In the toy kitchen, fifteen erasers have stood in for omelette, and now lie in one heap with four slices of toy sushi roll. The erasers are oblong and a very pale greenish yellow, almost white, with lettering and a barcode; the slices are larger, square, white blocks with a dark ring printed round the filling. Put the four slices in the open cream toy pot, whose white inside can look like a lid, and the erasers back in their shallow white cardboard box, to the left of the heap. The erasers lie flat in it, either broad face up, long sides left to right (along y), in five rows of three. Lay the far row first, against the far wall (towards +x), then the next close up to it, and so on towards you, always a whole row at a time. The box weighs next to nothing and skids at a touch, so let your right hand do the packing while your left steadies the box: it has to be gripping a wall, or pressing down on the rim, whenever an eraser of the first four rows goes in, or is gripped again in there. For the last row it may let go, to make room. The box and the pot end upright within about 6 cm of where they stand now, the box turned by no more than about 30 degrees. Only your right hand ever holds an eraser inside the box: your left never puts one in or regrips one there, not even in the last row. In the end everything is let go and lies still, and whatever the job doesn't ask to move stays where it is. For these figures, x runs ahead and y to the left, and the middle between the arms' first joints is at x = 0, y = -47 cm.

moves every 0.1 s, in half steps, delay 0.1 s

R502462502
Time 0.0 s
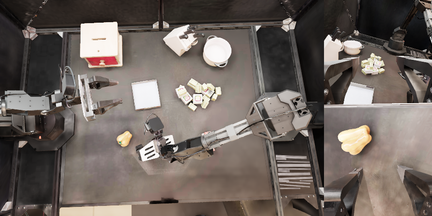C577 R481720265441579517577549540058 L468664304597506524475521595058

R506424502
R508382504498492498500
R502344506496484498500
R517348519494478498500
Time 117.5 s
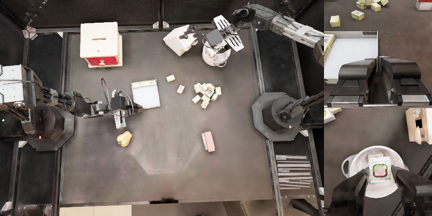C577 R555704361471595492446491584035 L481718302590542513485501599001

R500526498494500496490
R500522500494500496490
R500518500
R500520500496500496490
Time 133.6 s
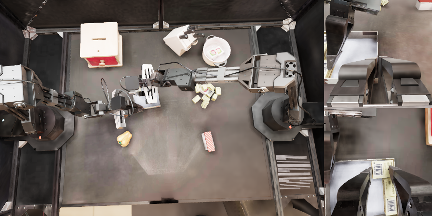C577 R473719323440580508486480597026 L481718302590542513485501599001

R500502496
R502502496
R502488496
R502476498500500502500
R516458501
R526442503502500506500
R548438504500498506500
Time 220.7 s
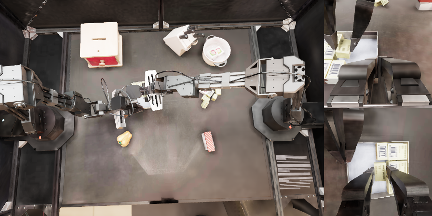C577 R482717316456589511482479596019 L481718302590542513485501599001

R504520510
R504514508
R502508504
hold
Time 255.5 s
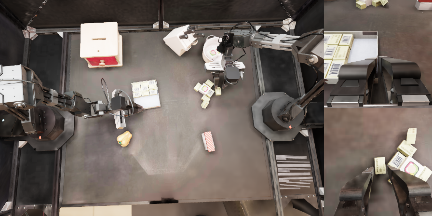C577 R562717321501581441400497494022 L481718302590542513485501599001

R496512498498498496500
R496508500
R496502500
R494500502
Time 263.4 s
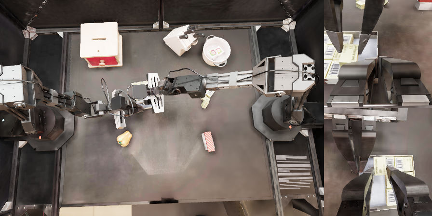C577 R478713311436577501484485598019 L481718302590542513485501599001

R500496500
R500496500
R500496500
R500496500
R500496500
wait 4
R498502500498502500490
R498504502
R498510500
R498514502498502498490
R498518502
R498526502498500496490
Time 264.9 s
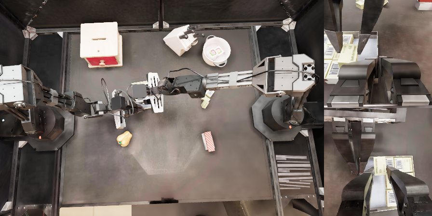C577 R478713311435576501485486598019 L481718302590542513485501599001

R500534502498500494490
R502530502498500494490
R504530502498500494490
R504534504498500494490
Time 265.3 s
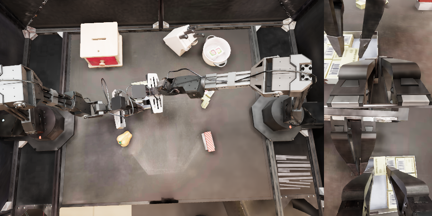C577 R478715311436577500484487598019 L481718302590542513485501599001

R504530504500502494490
R502524504
R502520504
R502518502
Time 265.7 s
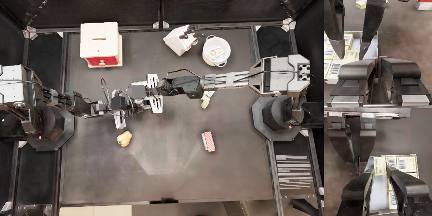C577 R478716311437578501485487598019 L481718302590542513485501599001

R502518502
R502520502
R502514502
R500508502
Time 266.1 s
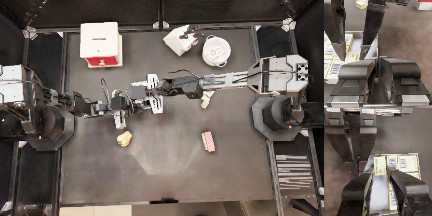C577 R478718311438578501484487598019 L481718302590542513485501599001

hold
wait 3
R500502500
R498504500
R500504498
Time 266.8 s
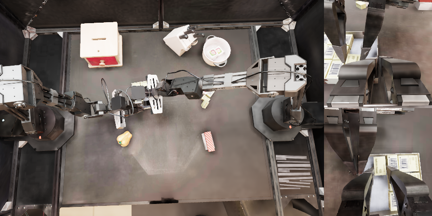C577 R478719311438578501485487598019 L481718302590542513485501599001

R500502498
R498502504
R496502510
R496500510
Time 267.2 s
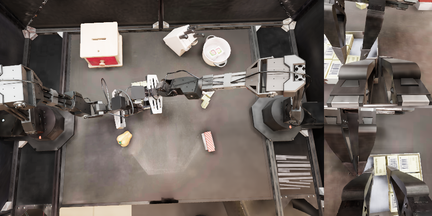C577 R477719311438578501485487598019 L481718302590542513485501599001

R495500512
R498500508
R500502506
hold
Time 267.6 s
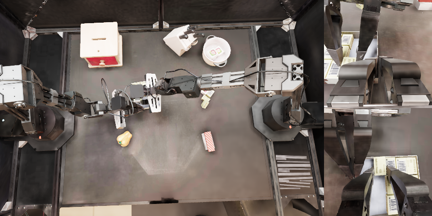C577 R476719312438578501485487598019 L481718302590542513485501599001

hold
hold
hold
hold
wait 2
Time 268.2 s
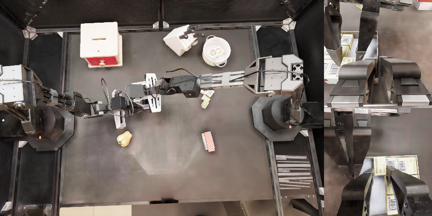C577 R476719312438578501485487598019 L481718302590542513485501599001

hold
hold
R502500500500502500514
R502500500500502500508
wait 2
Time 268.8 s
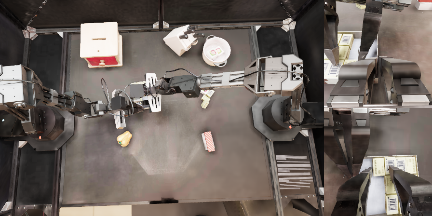C577 R476719313438579501485487598027 L481718302590542513485501599001

hold
hold
hold
hold
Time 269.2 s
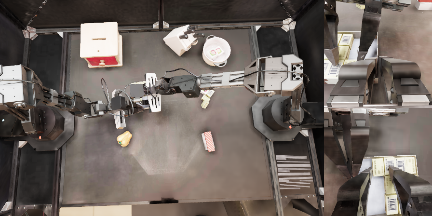C577 R476719313438578501485487598026 L481718302590542513485501599001

R500486498500500502500
R502472498500500504500
R514458501502500506500
R528446503502502506500
R552452508498512496500
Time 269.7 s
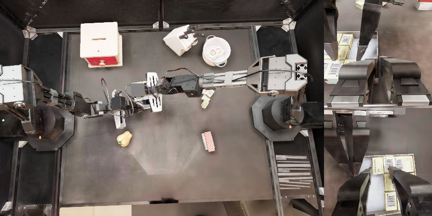C577 R478716313437578502486487598026 L481718302590542513485501599001

R570466511497522486500
R554480510501514488500
R558488511501514484500
R570492509499520480500
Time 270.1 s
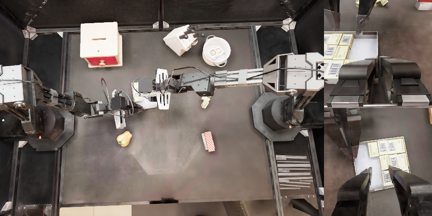C577 R487711315442581507497489599026 L481718302590542513485501599001

R558492507499516484500
R562494507499516486500
R574498507495520482500
R558494507495516486500
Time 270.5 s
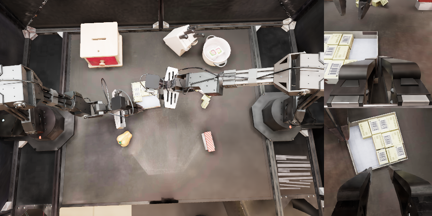C577 R498711317452587512509491599026 L481718302590542513485501599001

R562498509495518486500
R574500511493524484500
R561500513495520486500
R565500515495520486500
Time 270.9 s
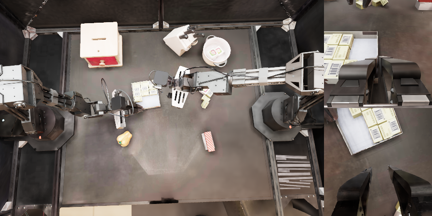C577 R509710317462591513521495598026 L481718302590542513485501599001

R575502513491524486500
R561502513493520488500
R565504513493520488500
R576504511491524488500
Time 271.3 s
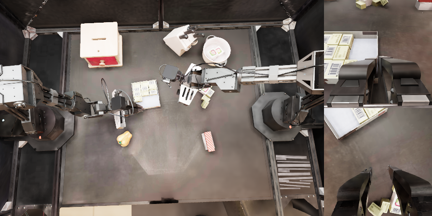C577 R520710320470594514533497594026 L481718302590542513485501599001

R564504509492520490500
R562504511490520490500
R562506509490520490500
R564506509490520490500
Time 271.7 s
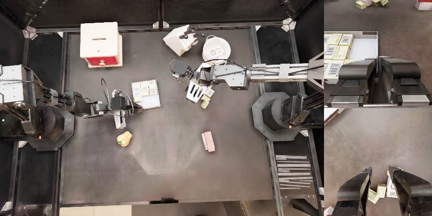C577 R531710321477597512545499589026 L481718302590542513485501599001

R542506506494512494500
R536506504494510494500
R534508504494510494500
R536508506494510494500
